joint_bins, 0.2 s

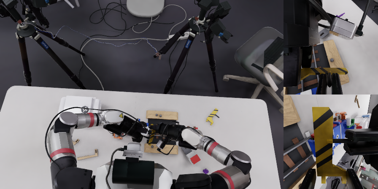R joints -36 -58 56 -96 71 -21 -75, 317 -91 135, 23 76 -61, 17 59 79, 49. L joints -76 41 -94 -83 -34 -29 13, 267 -46 151, -24 -76 -61, -95 30 0, 5. Camera 46 -34 1358, 37 2 -93, 5 -100 -1

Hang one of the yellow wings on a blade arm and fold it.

128 128 128 128 128 128 128 181 128 128 128 128 128 128 128 0
